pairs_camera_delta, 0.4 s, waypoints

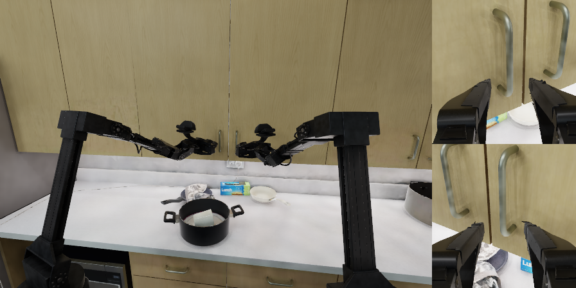R 115 10 890, -38 -22 90, 93 -9 37, 34. L -16 -3 903, 61 -20 77, 79 16 -59, 34. Camera 644, 0 -97 -24

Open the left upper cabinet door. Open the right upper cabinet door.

R: position x=-18 y=-13 z=+36 rotation rx=+0.1 ry=+0.3 rz=+0.4 grip=-5 | L: position x=+26 y=-8 z=+33 rotation rx=+0.0 ry=+0.2 rz=-0.1 grip=-5
